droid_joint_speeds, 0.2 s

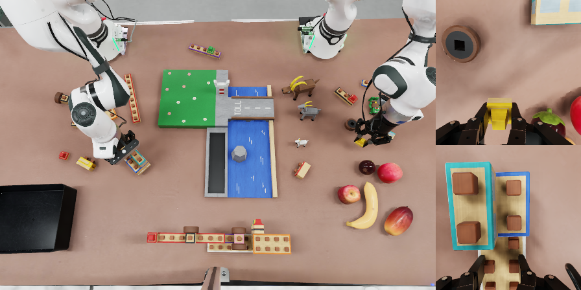R joints 9 23 8 -127 -6 150 -23, 520 -359 32, 0 0 -100, 71 -71 0, 46. L joints 6 10 0 -144 -30 162 -107, 500 588 66, 18 -14 -97, 62 79 0, 31. Camera 855 34 1047, -33 -1 -94, 0 100 -2

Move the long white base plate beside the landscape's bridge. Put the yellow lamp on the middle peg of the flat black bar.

[0.00, 0.00, 0.00, 0.00, 0.00, 0.00, 0.00, 0.94, 0.00, -0.27, 0.07, -0.23, 0.18, -0.18, 0.58, 1.00]
